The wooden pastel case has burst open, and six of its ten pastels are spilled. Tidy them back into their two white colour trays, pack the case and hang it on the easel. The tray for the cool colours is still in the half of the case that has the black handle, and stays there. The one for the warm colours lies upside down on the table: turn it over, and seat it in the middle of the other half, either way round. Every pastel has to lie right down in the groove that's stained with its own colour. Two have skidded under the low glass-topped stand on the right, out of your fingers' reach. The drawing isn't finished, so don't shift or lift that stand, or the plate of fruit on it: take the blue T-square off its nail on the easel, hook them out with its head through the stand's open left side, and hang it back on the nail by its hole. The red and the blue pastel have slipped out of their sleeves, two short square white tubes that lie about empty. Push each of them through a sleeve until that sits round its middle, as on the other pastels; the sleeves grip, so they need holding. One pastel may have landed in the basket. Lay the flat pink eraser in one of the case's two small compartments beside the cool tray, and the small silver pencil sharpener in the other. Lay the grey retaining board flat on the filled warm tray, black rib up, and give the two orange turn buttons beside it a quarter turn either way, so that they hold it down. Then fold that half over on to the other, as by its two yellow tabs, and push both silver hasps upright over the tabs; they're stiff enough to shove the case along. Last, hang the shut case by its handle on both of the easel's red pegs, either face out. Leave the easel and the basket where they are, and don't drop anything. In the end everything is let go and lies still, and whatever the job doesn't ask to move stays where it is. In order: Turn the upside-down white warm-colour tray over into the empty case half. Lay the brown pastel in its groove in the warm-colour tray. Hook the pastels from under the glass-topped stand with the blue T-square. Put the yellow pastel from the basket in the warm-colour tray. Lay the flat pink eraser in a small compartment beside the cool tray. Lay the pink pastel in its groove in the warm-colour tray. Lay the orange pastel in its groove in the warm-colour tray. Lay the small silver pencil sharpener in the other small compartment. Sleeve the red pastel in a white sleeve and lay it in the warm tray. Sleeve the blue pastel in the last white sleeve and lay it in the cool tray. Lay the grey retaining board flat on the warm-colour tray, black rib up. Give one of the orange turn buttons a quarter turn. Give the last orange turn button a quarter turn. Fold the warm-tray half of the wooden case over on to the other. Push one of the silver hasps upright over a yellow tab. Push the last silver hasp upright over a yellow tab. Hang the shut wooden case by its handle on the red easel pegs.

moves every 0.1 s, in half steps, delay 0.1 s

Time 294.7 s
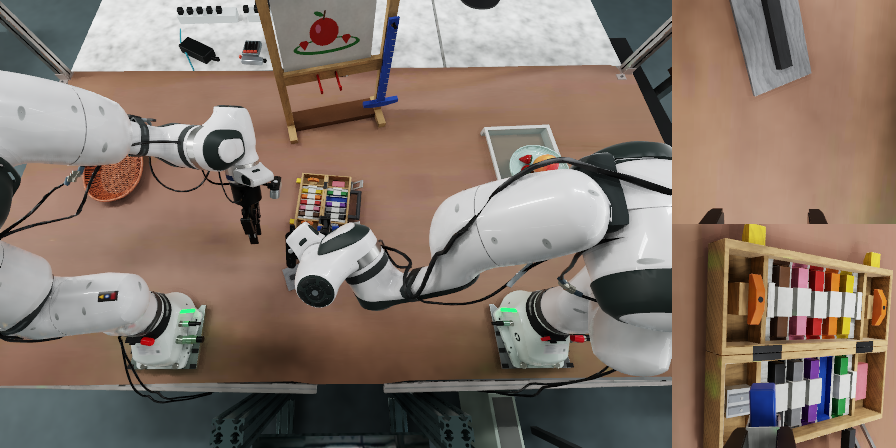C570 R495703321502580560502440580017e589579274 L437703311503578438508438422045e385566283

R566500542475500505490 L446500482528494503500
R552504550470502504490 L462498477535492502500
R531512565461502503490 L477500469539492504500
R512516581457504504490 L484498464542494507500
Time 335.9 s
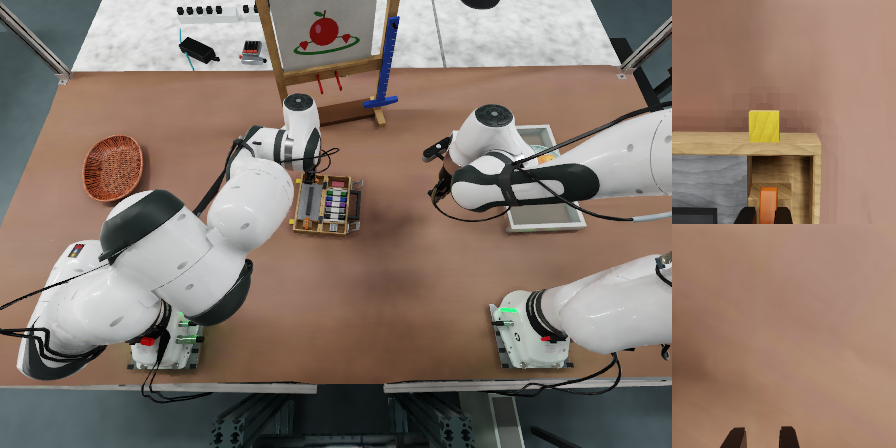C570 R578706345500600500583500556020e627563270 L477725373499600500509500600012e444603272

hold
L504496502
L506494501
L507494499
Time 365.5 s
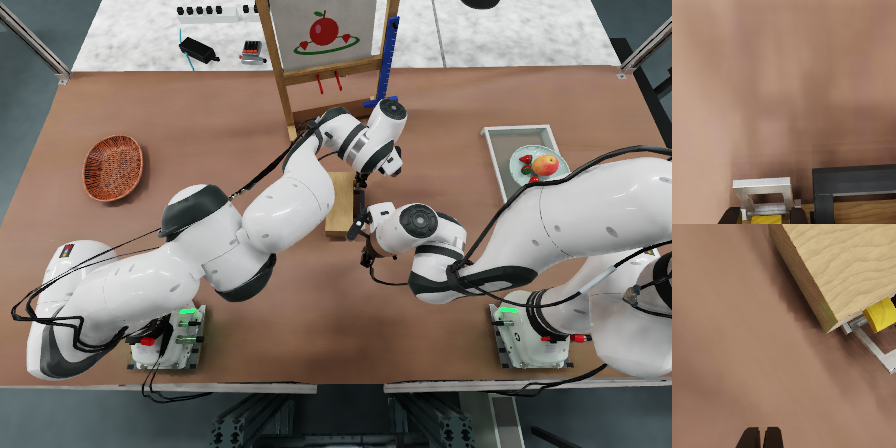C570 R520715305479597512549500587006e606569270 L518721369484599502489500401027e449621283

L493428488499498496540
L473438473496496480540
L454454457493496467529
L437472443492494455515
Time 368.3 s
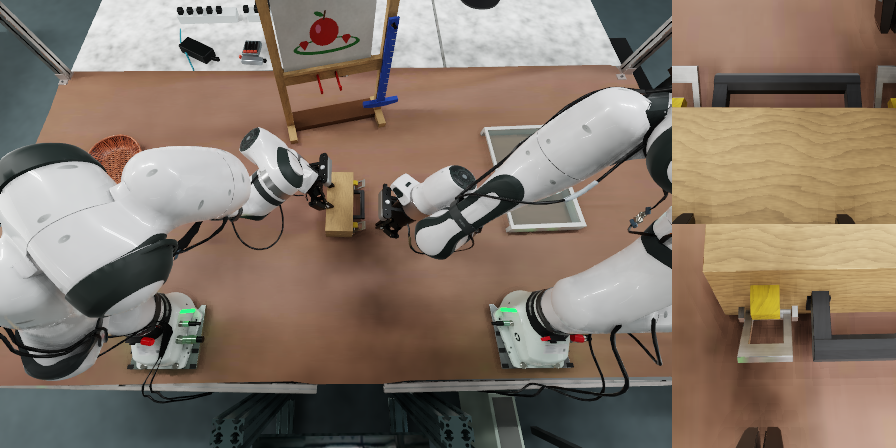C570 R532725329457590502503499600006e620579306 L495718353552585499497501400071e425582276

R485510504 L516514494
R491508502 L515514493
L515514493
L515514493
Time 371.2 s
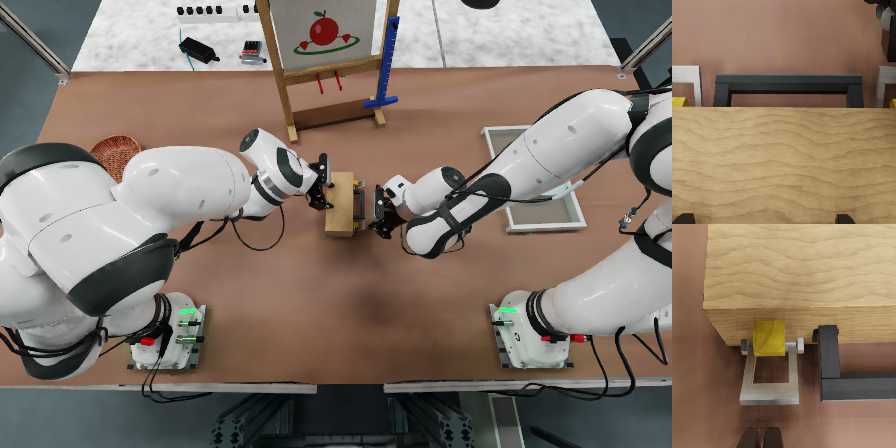C570 R525726328456590501504500600006e616580306 L495718353553585499497501400071e425582276

R469490510 L515514493
R476486512 L515514493
R479482512 L515514493
R476478512 L515514493
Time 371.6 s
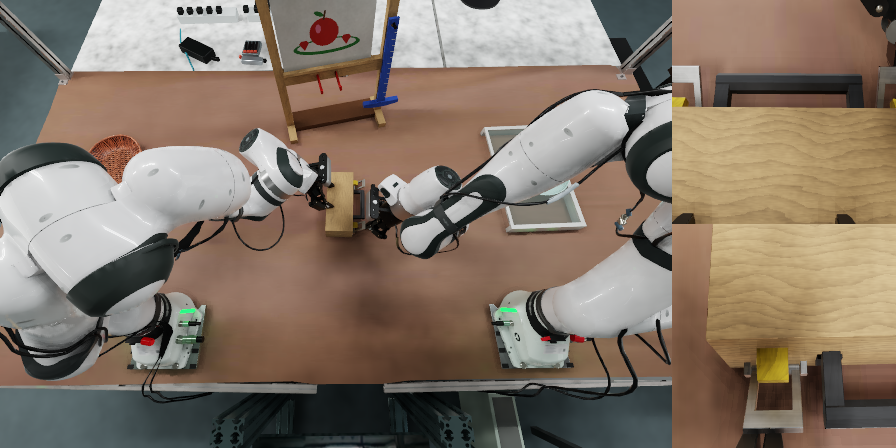C570 R524725328457590501504501600006e614580305 L495718353553585499497501400071e425582276

R475476513 L515514493
R473480512 L515514493
R475484510 L515514493
R475488510 L515514493
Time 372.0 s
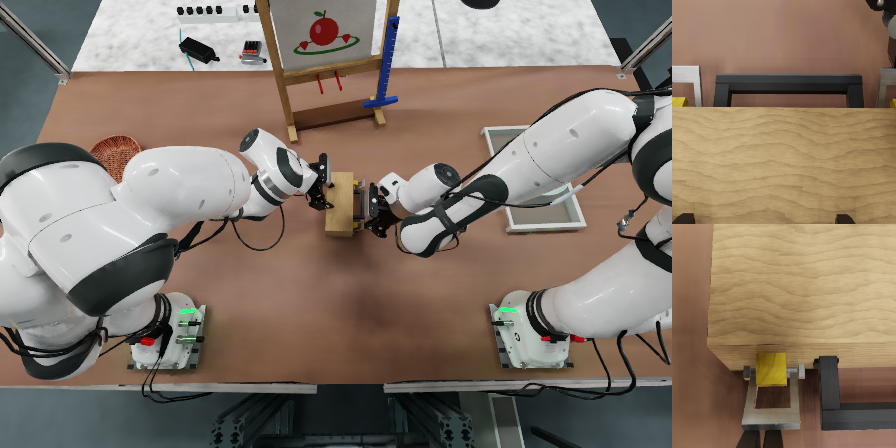C570 R523723329457590501504500600006e615579303 L495718353553585499497501400071e425582276

R476490509 L515514493
R476492509 L515514493
R476492509 L515514493
R476492509 L515514493
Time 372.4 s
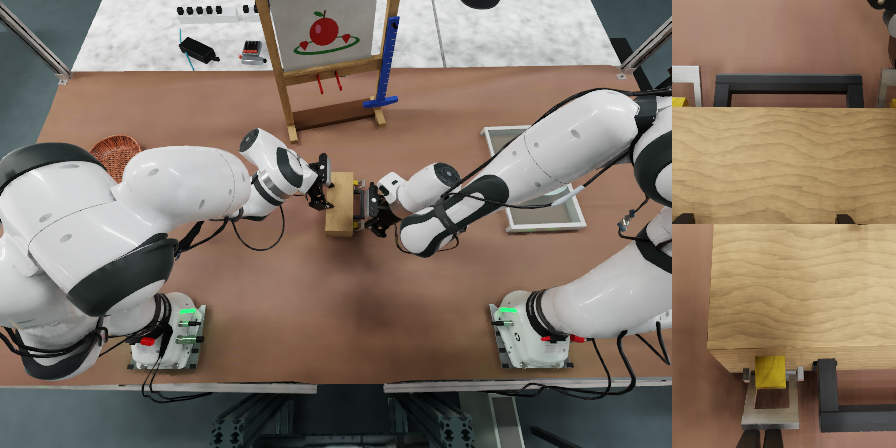C570 R522722329457590502504500600006e614578303 L495718353553585499497501400071e425582276

R481496508 L515514493
R489500506 L515514493
R498504504 L515514493
R503508503 L515514493
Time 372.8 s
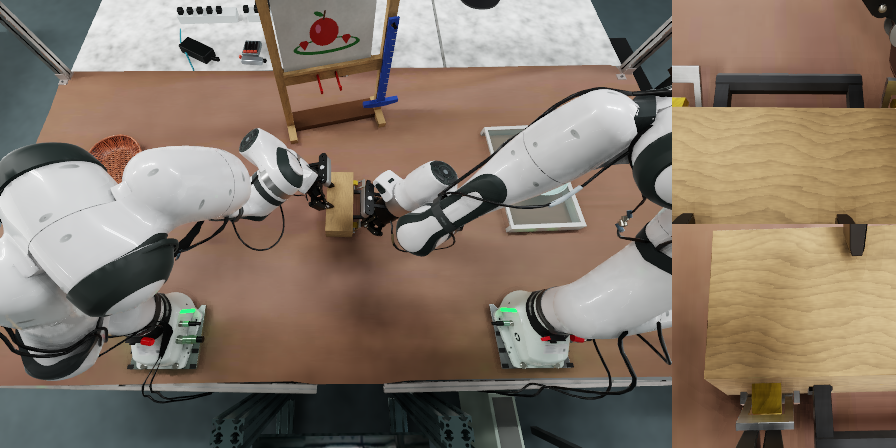C570 R520721330456590502504500600006e614578302 L495718353553585499497501400071e425582276

R504508502 L515514493
R506508501 L515514493
R506508498 L515514493
R505508496 L515514493
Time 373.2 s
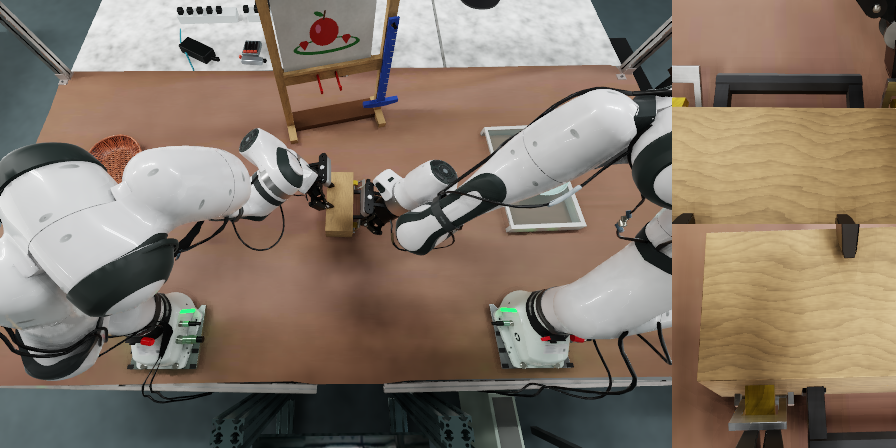C570 R520721330456590502504500600006e614578302 L496718353553585499497501400071e425582276

R505508496 L515514493
R505508496 L515514493
R505508496 L515514493
R503506497 L515514493
R504504499 L515514493
L515514493
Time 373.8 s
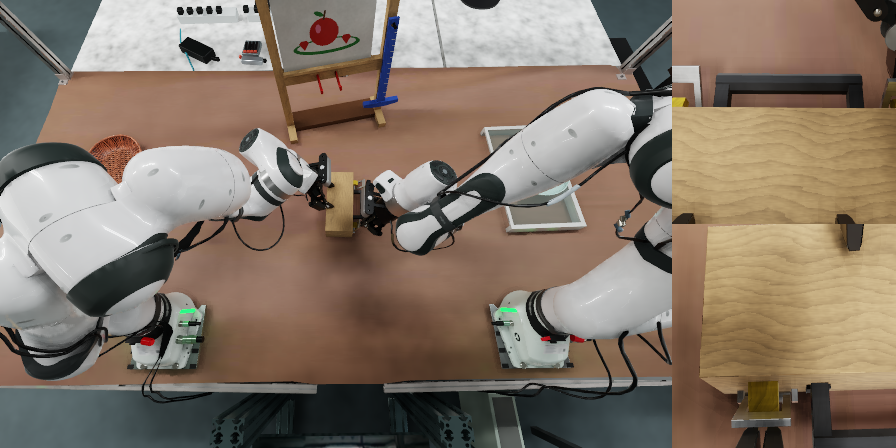C570 R520722330456590501504501600006e614579303 L496718353553585499497501400071e425582276

L515514493
L515514493
L515514493
L515514493
L515514493
R498494501 L515514493
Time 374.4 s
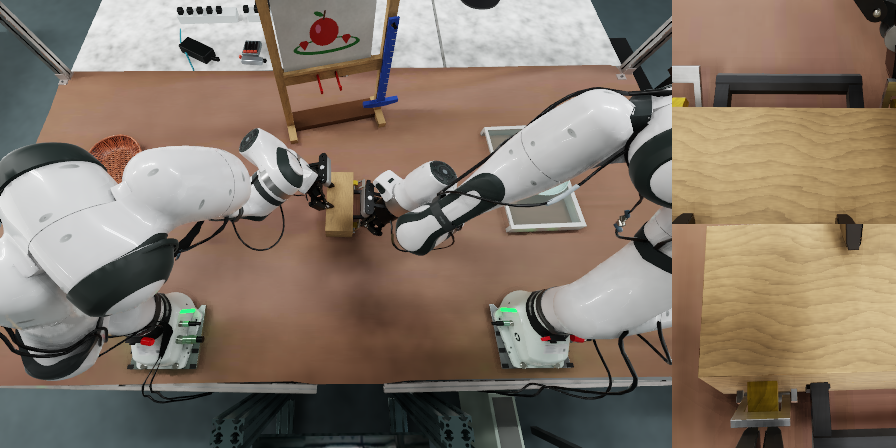C570 R520722330456590502504500600006e614579303 L496718353553585499497501400071e425582276

R494490499 L515514493
R487488500 L515514493
R482484500 L515514493
R482484500 L515514493
R477484498 L515514493
R475486498 L515514493
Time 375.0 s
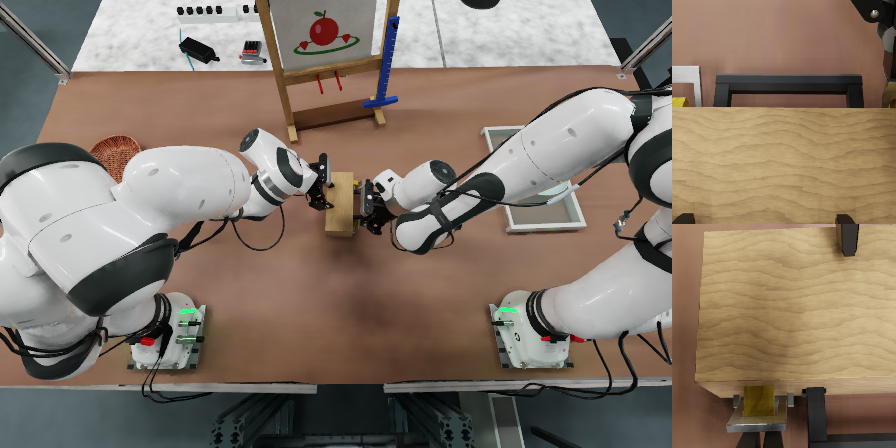C570 R519721330456590502504500600006e613579303 L496718353553585499497501400071e425582276

R472486497 L515514493
R466484497 L515514493
R463484497 L515514493
R466482497 L515514493
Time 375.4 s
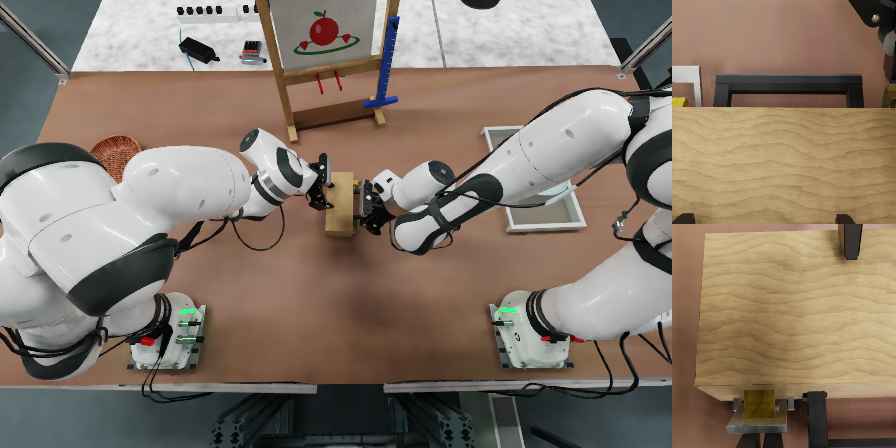C570 R518722330456590502503499600006e612579303 L496718353553585499497501400071e425582276

R469482497 L515514493
R472482497 L515514493
R475484498 L515514493
R475484498 L515514493
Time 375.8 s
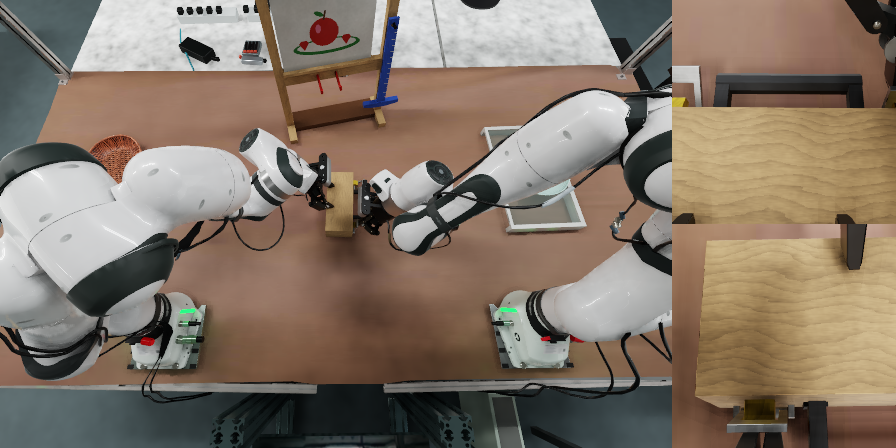C570 R518722330456590502503499600006e612579302 L496718353553585499497501400071e425582276

R476484496 L515514493
R479484497 L515514493
R485486497 L515514493
R494490499 L515514493
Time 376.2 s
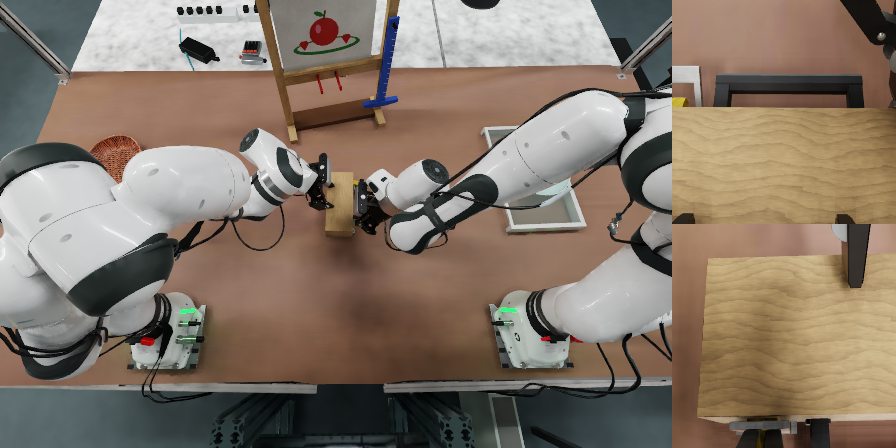C570 R515721330456590501504501600006e611579302 L495718353553585499497501400071e425582276

R497490500 L515514493
R497492500 L515514493
R497492500 L515514493
R497494500 L515514493
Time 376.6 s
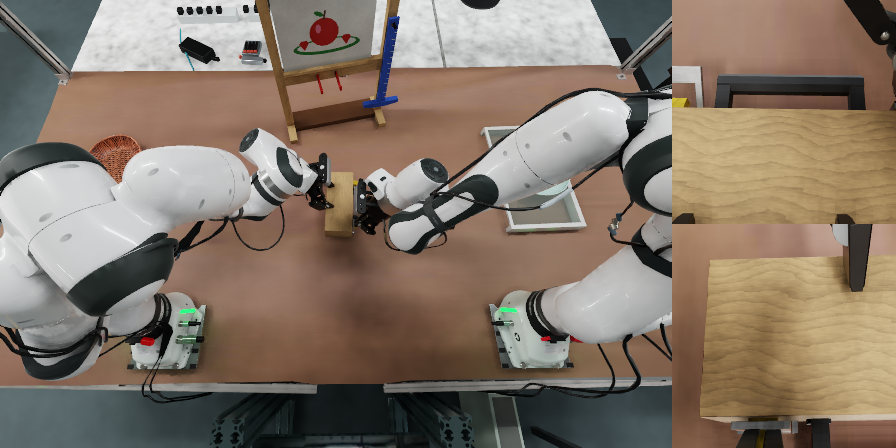C570 R515720330457590501504501600006e611579301 L495718353553585499497501400071e425582276

R498496501 L515514493
R498496501 L515514493
L515514493
L515514493
L515514493
L514514491
L515514493
R517498499 L515514493
R536496499 L514514491
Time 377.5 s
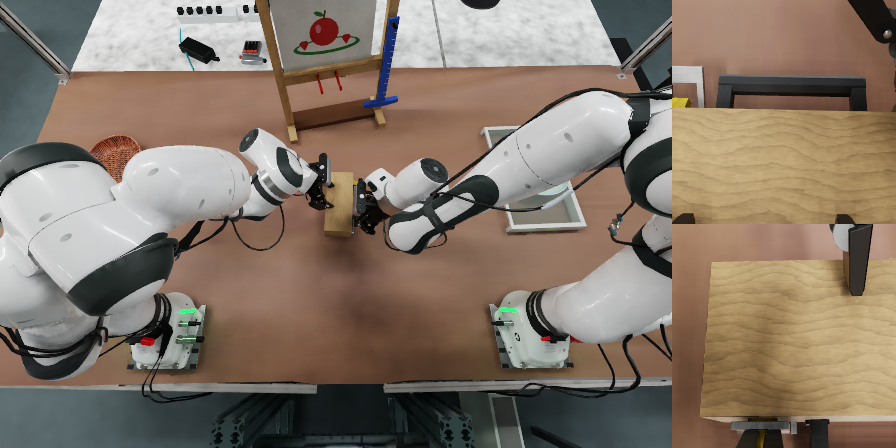C570 R514720330457590501504500600006e612578301 L495718353553585500497501400071e425582276

R562496509 L514514491
R589500520500502500494 L514514491
R596514548499500496514 L514514491
R590524568 L514514491
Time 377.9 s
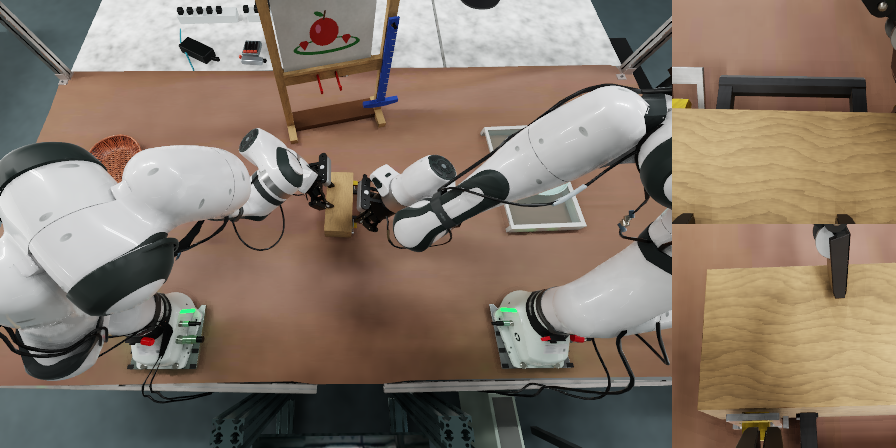C570 R519716333454589503507500600000e616577302 L496718353553585499497501400071e425582276

R572528575501496494505 L514514491
R554530578498494494493 L514514491
R542532582496494495486 L514514491
R534534573495492497500 L514514491
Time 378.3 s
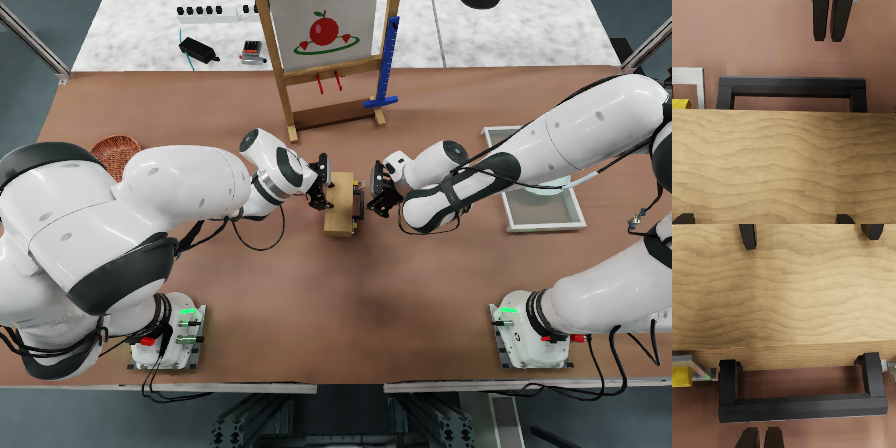C570 R526716346456589505508498600006e621577304 L496718353553585499497501400071e425582276

R533540574496492498500 L514514491
R532546570494492499500 L514514491
R529548554494492499494 L514514491
R525554546493492498514 L514514491
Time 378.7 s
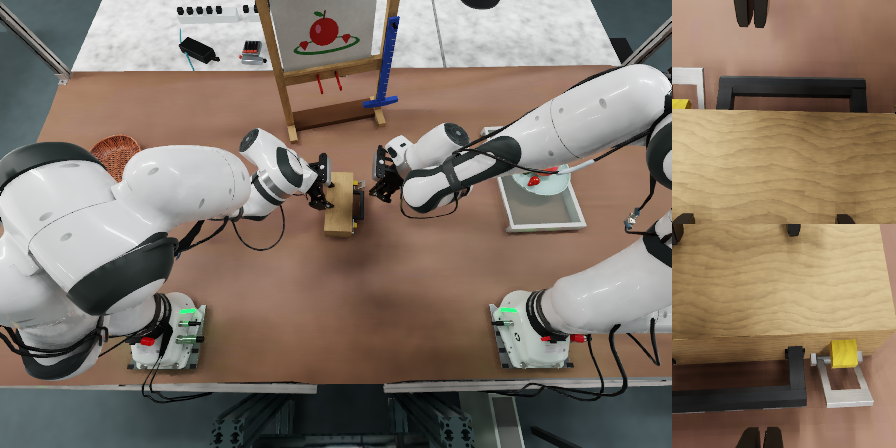C570 R528716358456589506508498600003e622579307 L496718353553585499497501400071e425582276

R522556539493492498500 L514514491
R521558535493492498505 L514514491
R519554523495492497493 L514514491
R518556519495492497486 L514514491
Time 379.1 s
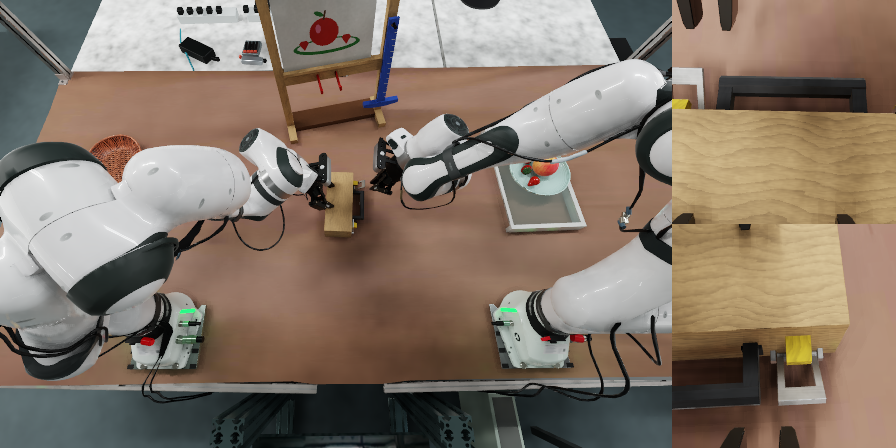C570 R529717364455589505509498600006e623581310 L496718353553585499497501400071e425582276

R517558514495492497500 L514514491
R517558512495492497500 L514514491
R519558513495492497500 L514514491
R520556509495492497494 L514514491
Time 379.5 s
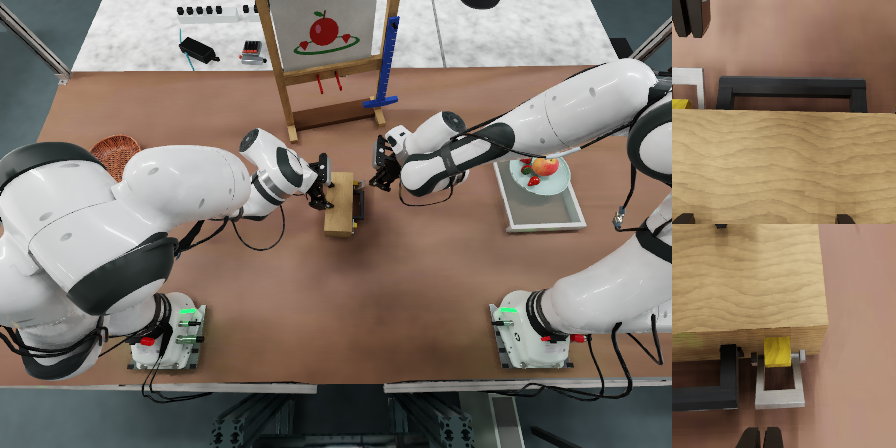C570 R528719367455589505509499600006e623583312 L496718353553585499497501400071e425582276

R520558509495492497514 L514514491
R520558509496492495500 L514514491
R519556505496492495505 L514514491
R521554501496492495493 L514514491
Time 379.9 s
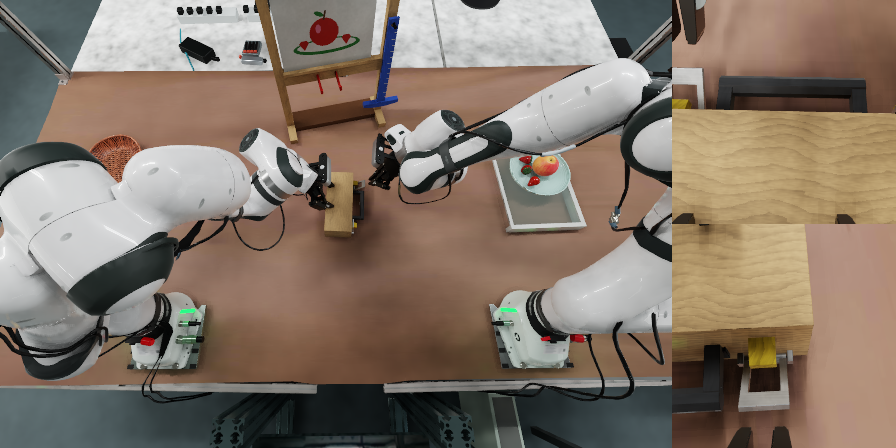C570 R528720368455589505509499600020e622585314 L496718353553585499497501400071e425582276

R520552496496492495486 L514514491
R523550497496492495500 L514514491
R525548495496492495500 L514514491
R525548495496492495500 L514514491
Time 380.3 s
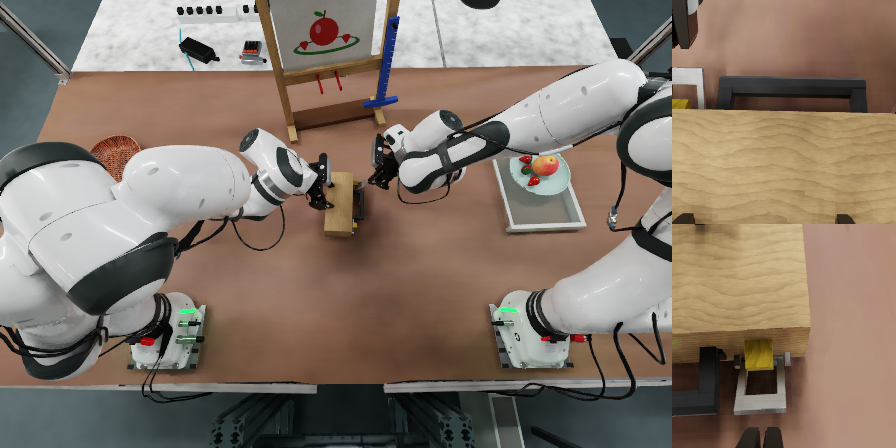C570 R529722368456589504507499600006e622586315 L496718353553585499497501400071e425582276

R520544496495494497494 L514514491
R512530498496496498514 L514514491
R503514500 L514514491
R498500501500500500505 L514514491
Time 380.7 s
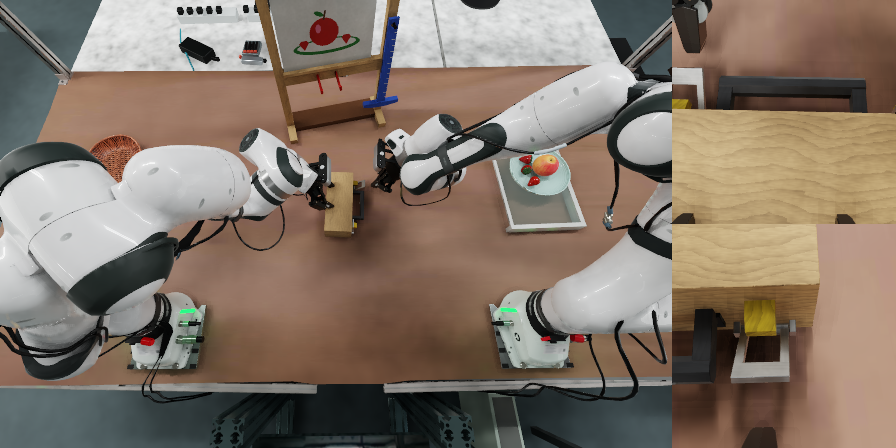C570 R531727368457590502505501600013e622588317 L496718353553585499497501400071e425582276

R500492500500500500493 L514514491
R502490499500500500486 L514514491
R503492497 L514514491
R502492496 L514514491
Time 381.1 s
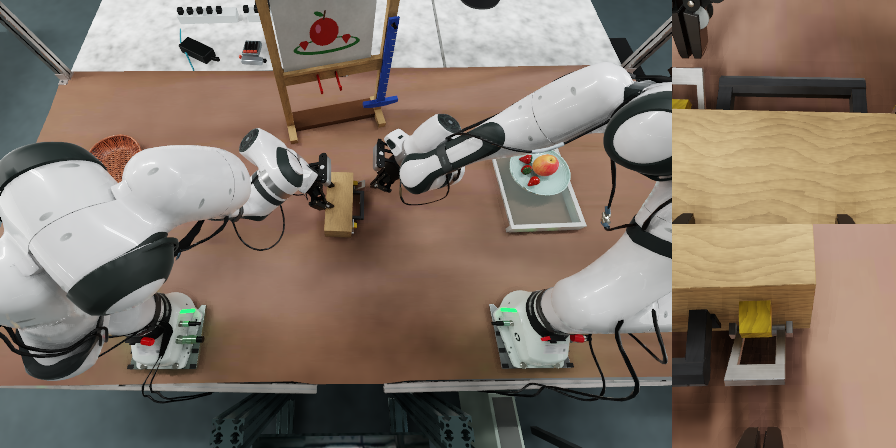C570 R530727368456590502505501600006e622589318 L496718353553585499497501400071e425582276

R503492495 L514514491
R503492495 L514514491
R505494496 L514514491
R506494498 L514514491
R507496499 L514514491
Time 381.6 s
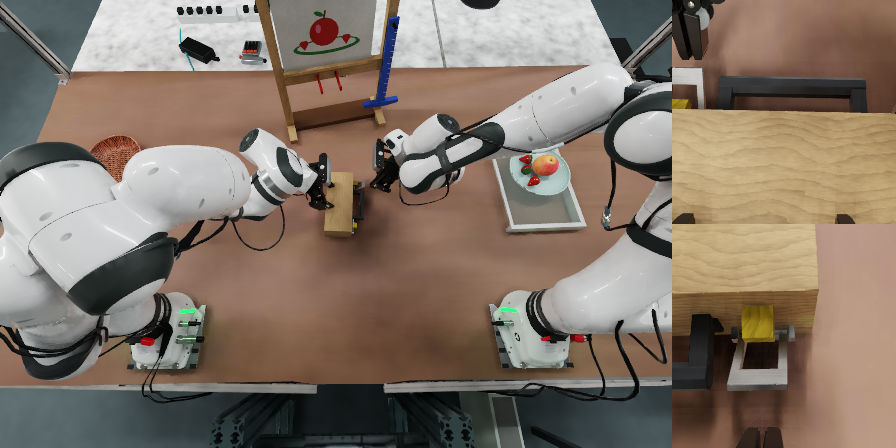C570 R530727368456590502505501600006e622589318 L496718353553585499497501400071e425582276

R507496496 L514514491
R506498495 L514514491
R503500495 L514514491
R503500495 L514514491
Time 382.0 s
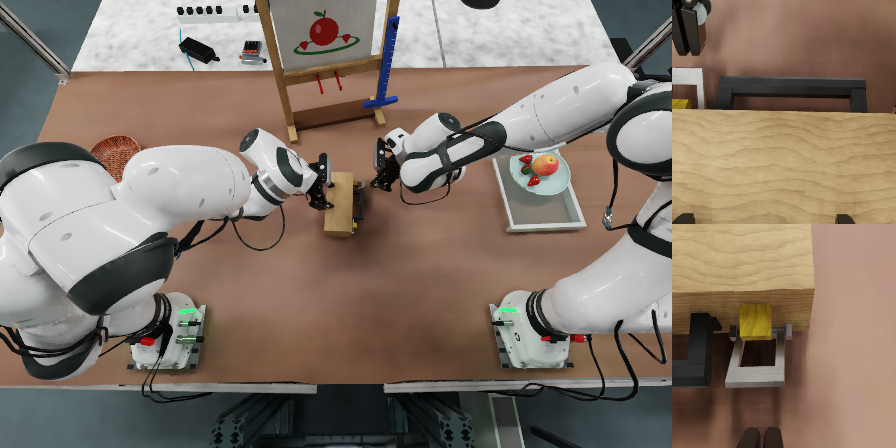C570 R531727368456590501505501600006e623588317 L496718353553585499497501400071e425582276

L514514491
L514514491
L514514491
L514514491
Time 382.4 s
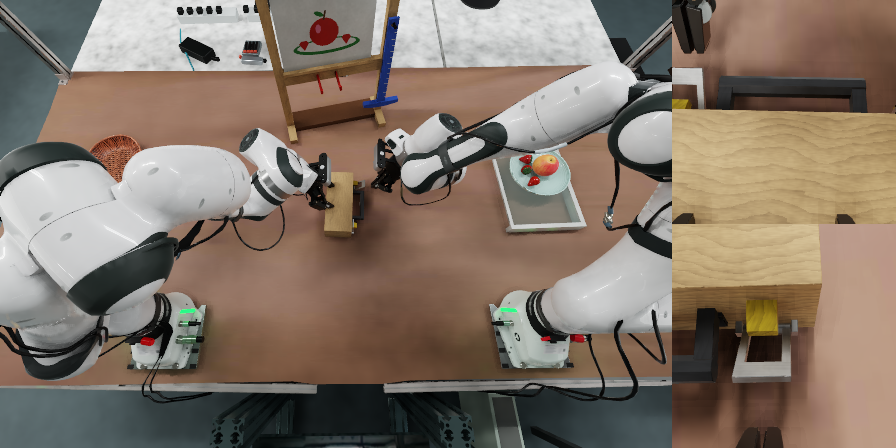C570 R531726367456590501504501600006e622588317 L496718353553585499497501400071e425582276

R488500502 L514514491
R477500503 L514514491
R467500504 L514514491
R455500506 L514514491
R452496508 L514514491
R455496511 L514514491
R467498514 L514514491
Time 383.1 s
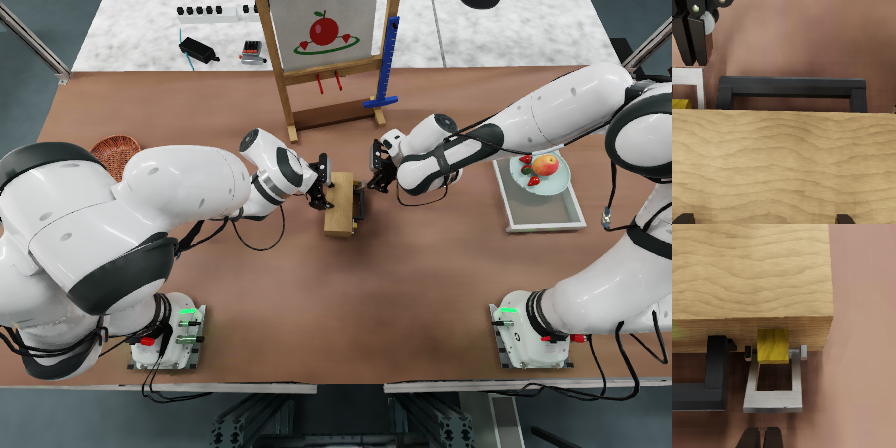C570 R525725366456590501504500600006e621588317 L496718353553585499497501400071e425582276

R473496514 L514514491
R476490515 L514514491
R473484514 L514514491
R470480514 L514514491
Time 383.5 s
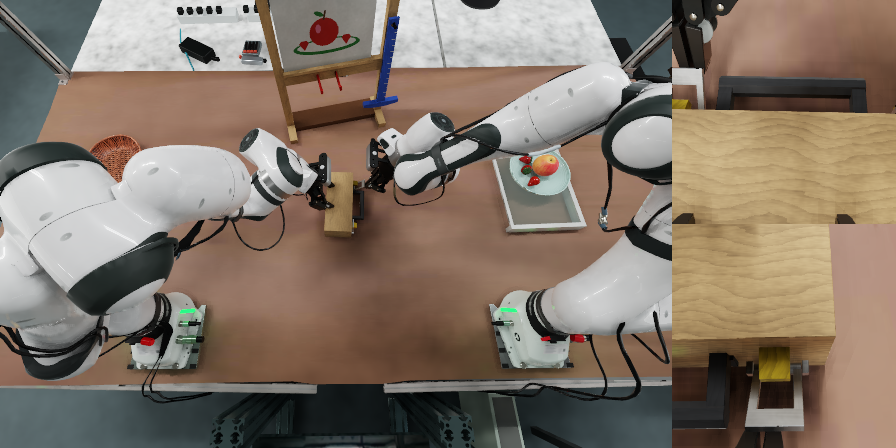C570 R525724367456590501504501600006e620588316 L496718353553585499497501400071e425582276

R472482516 L514514491
R473484514 L514514491
R476490515 L514514491
R477492513 L514514491
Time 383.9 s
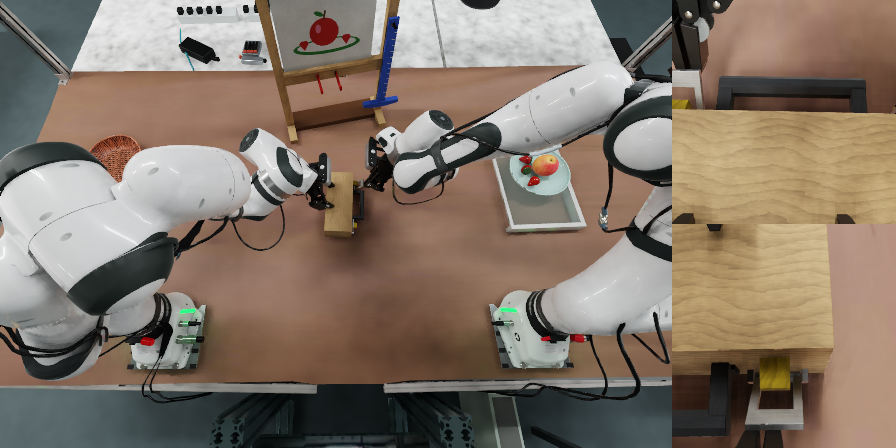C570 R524723367456590501504501600006e619587315 L496718353553585499497501400071e425582276

R479494515 L514514491
R479494515 L514514491
R480494514 L514514491
R485496510 L512514493
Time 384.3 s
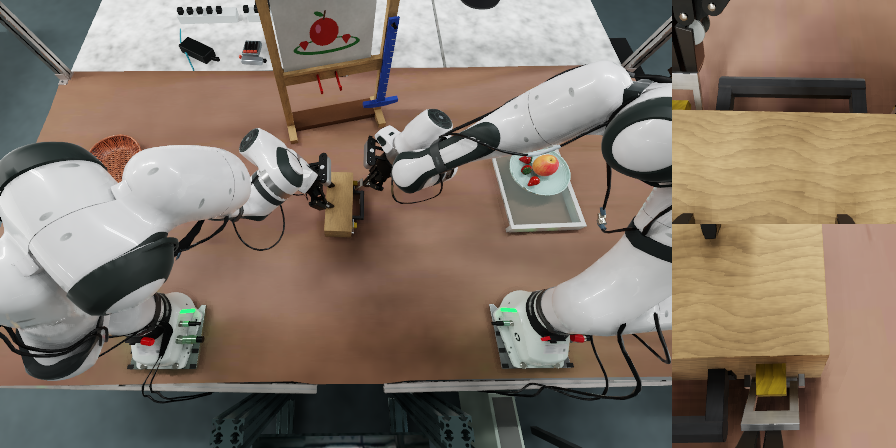C570 R522722368457590501505501600006e618587315 L496718353553585499497501400071e425582276

R491500505 L512514493
R498502501 L512514493
R503504500 L511514491
R503506500 L509514492
